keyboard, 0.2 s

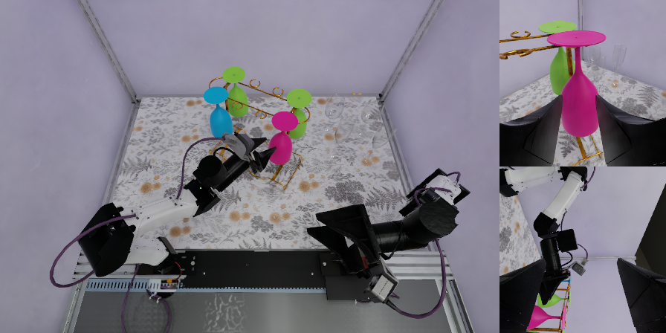R 133 529 165, -99 1 -13, -1 -100 -1, 90. L 47 646 451, 74 -22 63, 65 1 -76, 40. Camera 940, -1 86 50, 100 1 0

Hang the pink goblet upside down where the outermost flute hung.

L> a9 r2 s8 k1 j1 x1
